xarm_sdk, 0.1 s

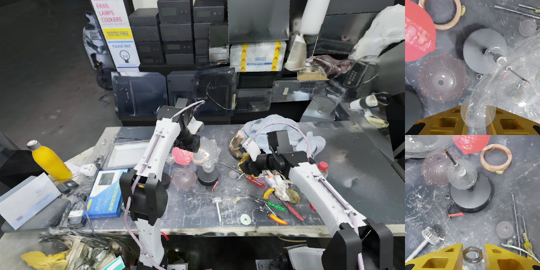R 324 -103 227, 46 59 -66, 77 -63 -2, 14. L 396 91 245, 24 -23 -94, -46 -88 10, 12. Camera -114 49 842, 70 0 -71, -3 -100 -3
right.set_servo_cartesian([323.8, -102.7, 227.3, -178.0, -48.7, 49.3])
right.set_gripper_position(127)
left.set_servo_cartesian([396.4, 90.6, 245.5, 173.8, -18.4, -25.5])
left.set_gripper_position(106)

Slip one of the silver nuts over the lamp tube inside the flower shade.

right.set_servo_cartesian([323.0, -102.4, 230.4, -177.9, -49.1, 49.1])
right.set_gripper_position(76)
left.set_servo_cartesian([398.0, 83.1, 224.2, 172.6, -17.0, -27.7])
left.set_gripper_position(48)
